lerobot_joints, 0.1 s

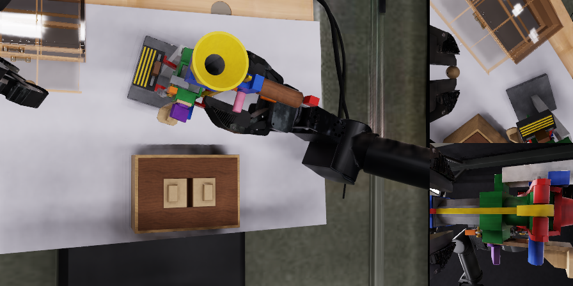R joints 100 -133 -50 -97 114 64 -7, 414 12 279, 27 93 26, -96 29 -3, 56. L joints -100 68 -86 -102 83 85 -29, 405 291 215, 1 -38 -93, -62 -73 29, 19. Camera 292 202 876, 4 -30 -95, -1 -95 30
{"right_j1.pos": 100.3, "right_j2.pos": -133.5, "right_j3.pos": -50.0, "right_j4.pos": -97.2, "right_j5.pos": 114.1, "right_j6.pos": 63.9, "right_j7.pos": -7.3, "right_grip.pos": 67, "left_j1.pos": -100.5, "left_j2.pos": 67.9, "left_j3.pos": -85.7, "left_j4.pos": -102.2, "left_j5.pos": 82.7, "left_j6.pos": 84.8, "left_j7.pos": -28.9, "left_grip.pos": 23}

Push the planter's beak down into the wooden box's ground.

{"right_j1.pos": 99.9, "right_j2.pos": -134.8, "right_j3.pos": -50.7, "right_j4.pos": -97.3, "right_j5.pos": 114.1, "right_j6.pos": 62.9, "right_j7.pos": -6.1, "right_grip.pos": 68, "left_j1.pos": -100.5, "left_j2.pos": 67.9, "left_j3.pos": -85.7, "left_j4.pos": -102.2, "left_j5.pos": 82.7, "left_j6.pos": 84.8, "left_j7.pos": -28.9, "left_grip.pos": 16}
